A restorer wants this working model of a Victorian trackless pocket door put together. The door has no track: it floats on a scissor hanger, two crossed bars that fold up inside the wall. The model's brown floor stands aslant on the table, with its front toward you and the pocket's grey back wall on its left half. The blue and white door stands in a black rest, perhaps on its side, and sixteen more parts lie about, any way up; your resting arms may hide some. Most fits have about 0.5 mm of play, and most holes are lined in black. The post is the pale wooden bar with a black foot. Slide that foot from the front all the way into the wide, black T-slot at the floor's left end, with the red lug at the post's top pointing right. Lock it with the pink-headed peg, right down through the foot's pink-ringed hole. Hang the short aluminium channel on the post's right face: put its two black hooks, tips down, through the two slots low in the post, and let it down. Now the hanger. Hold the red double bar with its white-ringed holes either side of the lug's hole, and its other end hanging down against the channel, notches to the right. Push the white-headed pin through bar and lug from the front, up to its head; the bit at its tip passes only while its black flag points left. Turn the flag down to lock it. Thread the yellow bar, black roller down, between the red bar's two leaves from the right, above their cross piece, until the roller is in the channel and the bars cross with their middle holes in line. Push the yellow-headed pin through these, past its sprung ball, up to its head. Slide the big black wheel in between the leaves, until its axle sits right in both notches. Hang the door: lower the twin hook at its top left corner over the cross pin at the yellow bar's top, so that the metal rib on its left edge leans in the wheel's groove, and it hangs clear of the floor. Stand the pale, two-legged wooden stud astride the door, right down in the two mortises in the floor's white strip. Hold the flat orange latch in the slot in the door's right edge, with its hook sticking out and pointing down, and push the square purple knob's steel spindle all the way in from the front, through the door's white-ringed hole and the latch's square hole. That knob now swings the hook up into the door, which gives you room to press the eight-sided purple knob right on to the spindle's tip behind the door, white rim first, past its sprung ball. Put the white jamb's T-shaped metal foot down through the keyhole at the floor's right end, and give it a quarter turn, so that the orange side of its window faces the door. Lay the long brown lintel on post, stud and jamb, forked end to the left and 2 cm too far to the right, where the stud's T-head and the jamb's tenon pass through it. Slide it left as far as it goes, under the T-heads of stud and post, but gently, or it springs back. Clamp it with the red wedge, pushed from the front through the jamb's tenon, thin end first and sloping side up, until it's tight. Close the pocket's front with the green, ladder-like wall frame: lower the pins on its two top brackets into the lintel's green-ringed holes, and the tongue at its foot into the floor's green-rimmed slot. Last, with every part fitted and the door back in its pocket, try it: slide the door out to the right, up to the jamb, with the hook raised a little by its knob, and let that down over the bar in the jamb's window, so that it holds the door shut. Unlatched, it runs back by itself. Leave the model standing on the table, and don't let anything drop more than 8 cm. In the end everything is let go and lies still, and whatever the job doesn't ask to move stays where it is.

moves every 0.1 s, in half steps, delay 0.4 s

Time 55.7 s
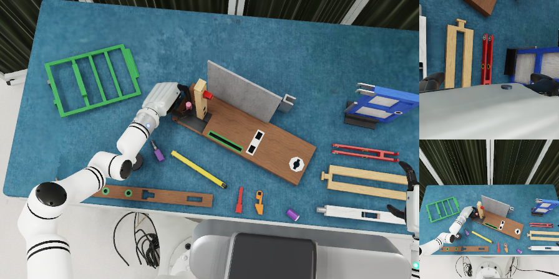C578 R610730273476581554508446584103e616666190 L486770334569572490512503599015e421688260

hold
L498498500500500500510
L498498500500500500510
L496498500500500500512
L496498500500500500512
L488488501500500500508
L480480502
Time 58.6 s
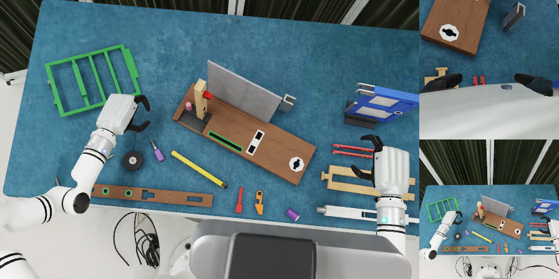C578 R591741297451575545527463589066e614673206 L455752321559580510508482598024e396674249

R468516536496502515500 L459482481509498505500
R468516534494502515494 L459482481509498505500
R465520546492502519494 L453476473513498507500
R450524556493502523500 L438474467515496508500
R468516534495500513500 L461484478509496505500
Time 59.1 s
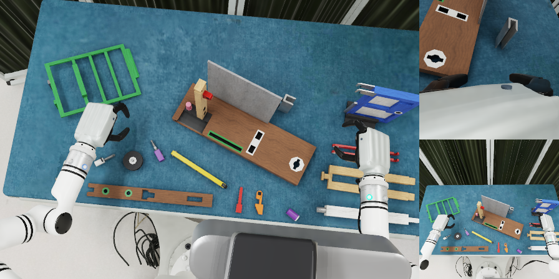C578 R582745306442569543533472590052e611677215 L444747316555582519507473596024e389671241

R468516532496500515500 L461482478509498505500
R463520547492502519500 L453476473513498507500
R450524554491502523500 L436472469515496510500
R466514534496502515500 L461484478509498507500
R468518534496502515500 L461482478509498505500
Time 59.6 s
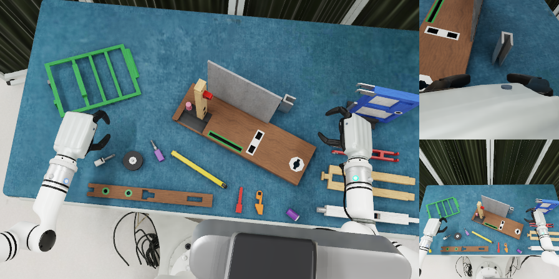C578 R575750316433562541538482591045e607681222 L434741310551582527507464593024e385668234

R461522547492502519500 L453476473513498507500
R454522550492502519500 L440476471513496509500
R466516532494500515500 L461484478509498505500
R484508514497500506500 L468486484509498505500
R496502504 L470486483509498505500
